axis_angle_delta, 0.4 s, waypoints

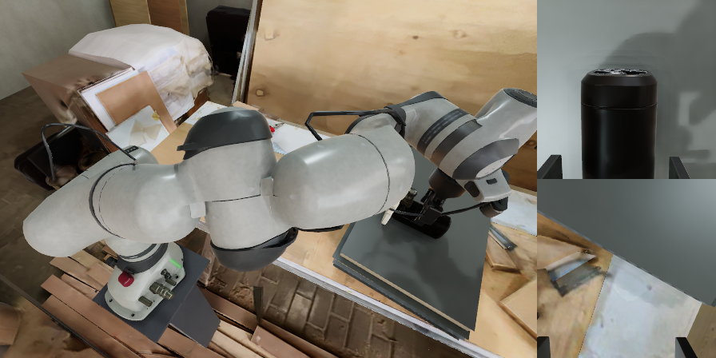R 645 -485 259, 0 0 -100, 94 35 0, 88. L 389 -216 178, 1 1 -100, -99 15 0, 78. Camera -123 -5 744, 59 28 -76, 43 -90 0

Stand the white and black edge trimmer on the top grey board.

right position: 0.0 0.0 0.0; rotation: -0.17 0.73 -0.66 0.1; gripper: 8.8
left position: -0.2 -0.1 3.3; rotation: -0.51 0.86 0.01 0.5; gripper: 8.8
